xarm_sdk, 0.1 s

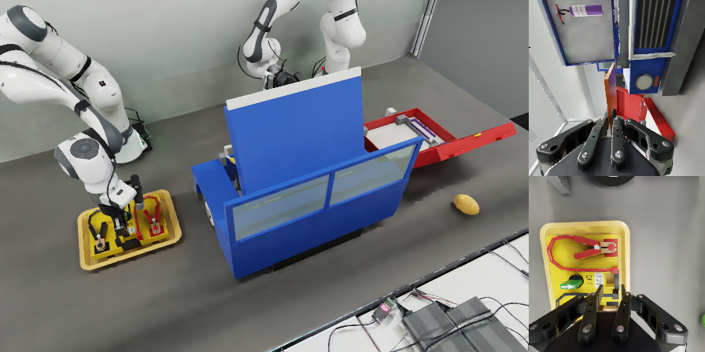R 508 -583 118, 0 0 -100, 100 -5 0, 37. L 235 243 243, 94 33 1, 1 2 -100, 7. Camera 1335 -459 1077, -64 29 -71, 41 91 0
right.set_servo_cartesian([507.9, -582.9, 117.6, -180.0, -0.3, 87.0])
right.set_gripper_position(367)
left.set_servo_cartesian([234.6, 243.1, 243.4, -89.3, 0.8, -70.4])
left.set_gripper_position(71)

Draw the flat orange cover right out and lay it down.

right.set_servo_cartesian([508.1, -583.0, 117.7, -180.0, -0.2, 87.1])
right.set_gripper_position(374)
left.set_servo_cartesian([255.9, 279.2, 253.5, -90.2, 0.0, -69.9])
left.set_gripper_position(0)
